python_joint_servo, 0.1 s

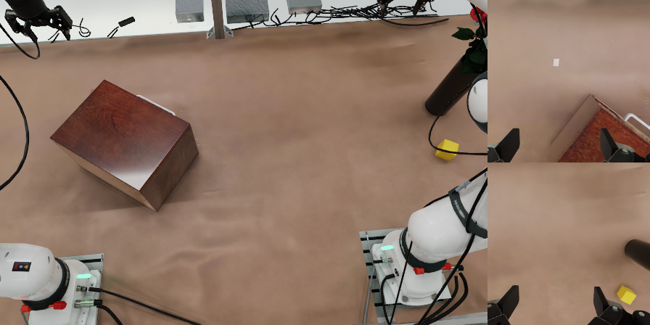R joints 6 8 -5 -88 1 94 5, 594 -516 409, -5 -1 -100, -9 -100 1, 88. L joints -5 11 0 -90 2 101 -7, 626 469 381, 5 2 -100, 2 -100 -2, 88. Camera -146 -16 1102, 42 -3 -91, -9 -100 -1
right.servo_j([0.099, 0.143, -0.091, -1.540, 0.011, 1.640, 0.092])
right.gripper.move(0.088)
left.servo_j([-0.086, 0.192, 0.001, -1.571, 0.036, 1.764, -0.121])
left.gripper.move(0.088)

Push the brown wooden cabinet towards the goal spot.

right.servo_j([0.107, 0.149, -0.085, -1.540, 0.011, 1.650, 0.065])
left.servo_j([-0.085, 0.171, 0.000, -1.606, 0.036, 1.780, -0.112])
